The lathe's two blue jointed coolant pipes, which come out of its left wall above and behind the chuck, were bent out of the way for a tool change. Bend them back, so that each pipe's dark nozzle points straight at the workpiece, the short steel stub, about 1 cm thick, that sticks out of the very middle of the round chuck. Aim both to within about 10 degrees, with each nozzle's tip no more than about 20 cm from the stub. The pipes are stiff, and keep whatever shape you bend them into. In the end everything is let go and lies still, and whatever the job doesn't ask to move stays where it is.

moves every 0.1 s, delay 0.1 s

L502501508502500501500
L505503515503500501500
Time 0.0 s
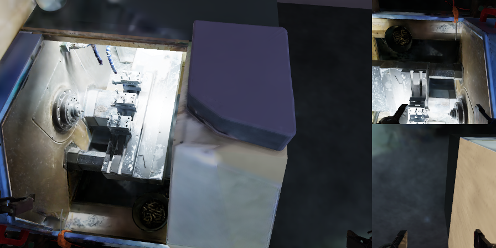C562 R613679263504587548400499510087 L391681285505588547400501508087

L510506533507500502500
L515509549510500503500
L521512567514500505500
L526514581516499506500
L529516591518499506500
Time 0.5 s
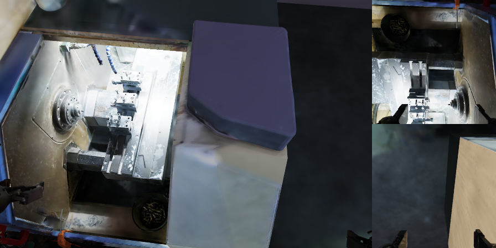C562 R613679263504587548400499510087 L394682296503584554400498508087

L531517596519499507500
L532518598520499507500
L532518599521499507500
L532518600521499507500
L532518600521499507500
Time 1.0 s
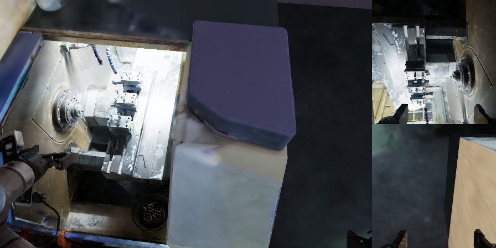C562 R613679263504587548400499510087 L404687324497571570401491506087

L532518600521500507500
L532517600521500507500
L532517598520500507500
L531517596520499507500
L528515586518499506500
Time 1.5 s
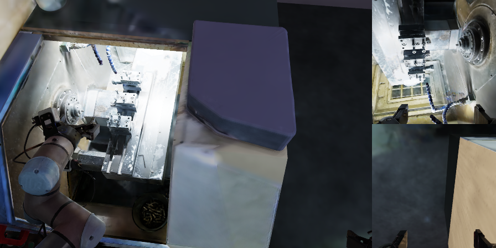C562 R613679263504587548400499510087 L416693357493552585402482502087

L524514576516499505500
L519511558512499504500
L514509544509500503500
L509506528506500502500
L505503517504500501500
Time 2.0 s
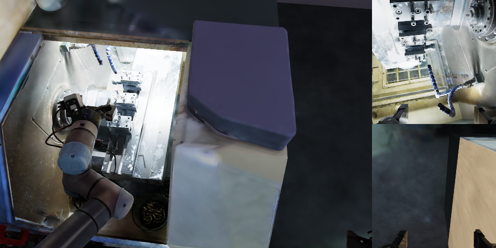C562 R613679263504587548400499510087 L423696376490539591402478499087

L503502509
L501500505
L500500503
hold
hold
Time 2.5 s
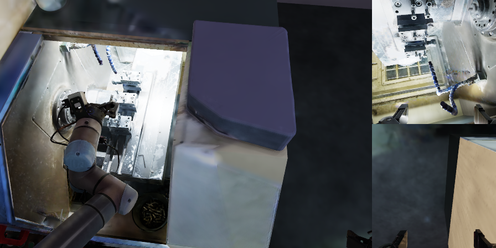C562 R613679263504587548400499510087 L424696378490537592402478499087

hold
hold
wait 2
L499499504498499497460
L497497509497498494460
L494493519495496487460
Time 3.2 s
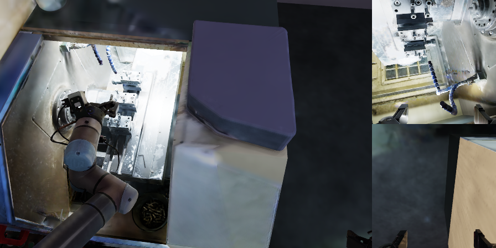C562 R613679263504587548400499510087 L423696379490538592402479498087

L492490528493494480490
L488486540490491473474
L485483548488489467489
L484481553487488463500
L483480555487488462500
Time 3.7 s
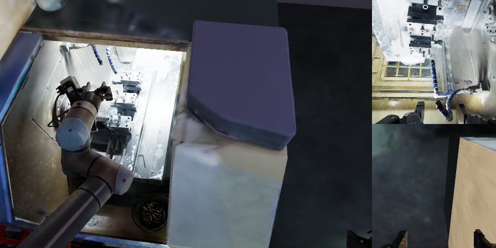C562 R613679263504587548400499510087 L420692390494549587400503491047

L484482550488489465500
L485484544489490468500
L489488534491492475500
L492491525493494481500
L495494516495496488500
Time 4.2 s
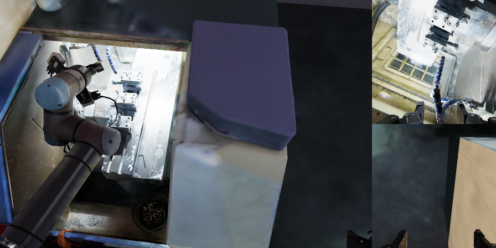C562 R613679263504587548400499510087 L416687404503560580408533479047

L497497509497498493500
L499498505498499496500
L500500502
hold
hold
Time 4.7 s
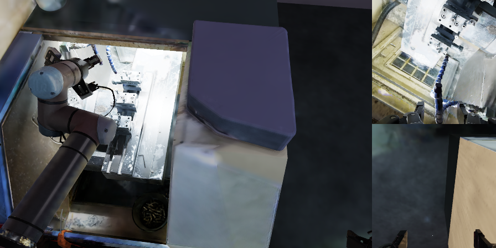C562 R613679263504587548400499510087 L416686406505562579410537476047

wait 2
L500504505
L500508510500499499500
L500516522500499498500
L501524532500499496500
L501528537500499496500
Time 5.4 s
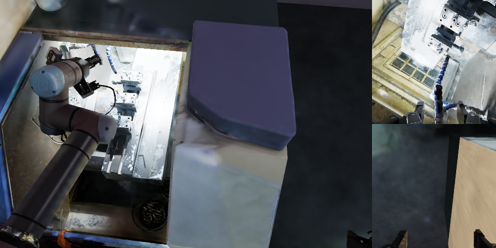C562 R613679263504587548400499510087 L416689409505562578411539475047

L501530538500499496500
L501527535
L501524531
L501518524500500499460
L500513518500500500460
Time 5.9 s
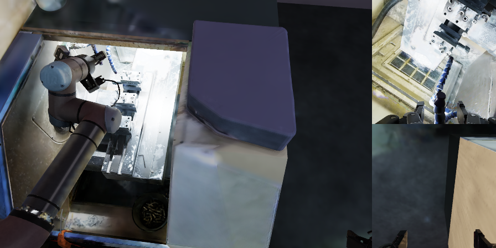C562 R613679263504587548400499510087 L417698420507562578413542474047

L500508511500500500460
L500505506
L500503503500500500466
L500501502500500500481
L499501501500500500482
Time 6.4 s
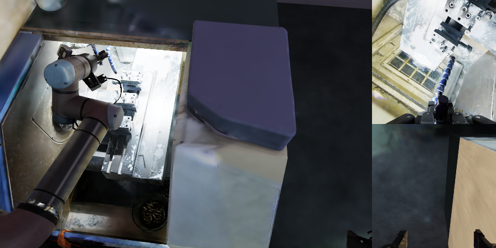C562 R613679263504587548400499510087 L417699422507562578413542474018

L499501501500500500482
L499500500500500500482
hold
L496503500502501502490
L492507499503501504490
L485514498507503509490
L478521496510504513490
L470527495514505516490
L465530494516505519490
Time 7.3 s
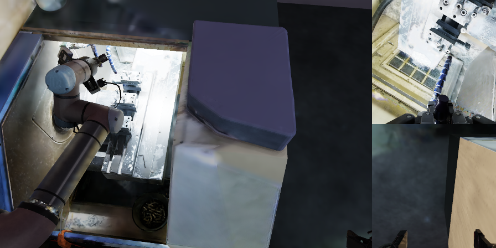C562 R613679263504587548400499510087 L415704422506558581409537480018

L463532493517505520490
L461535493518506521490
L460536492518506521490
L461536492518506521490
L461535491518506521490
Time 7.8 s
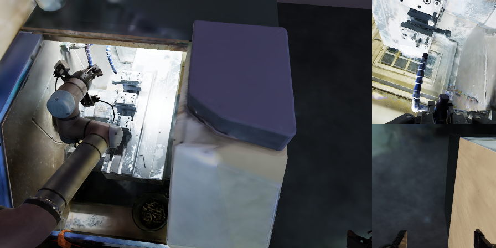C562 R613679263504587548400499510087 L405712421502544590403523491019

L463536491518506521490
L465536491517506521490
L466537491517506521490
L470533492515506519490
L474530493513505517490
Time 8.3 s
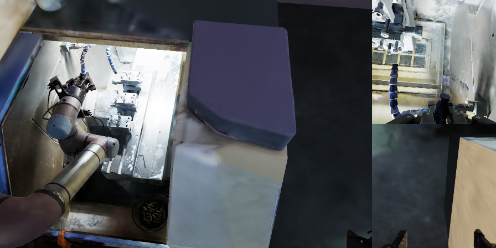C562 R613679263504587548400499510087 L393723419501524597400501501018

L480524494510504513490
L486519495507503510490
L491514496505502506490
L495509497503502504490
L498507498
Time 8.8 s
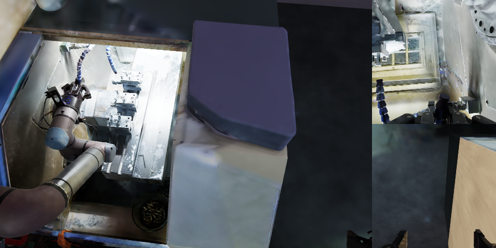C562 R613679263504587548400499510087 L388728418502514599401490503018

L499505499
L500504500
L500503500
L501503500
L501502500
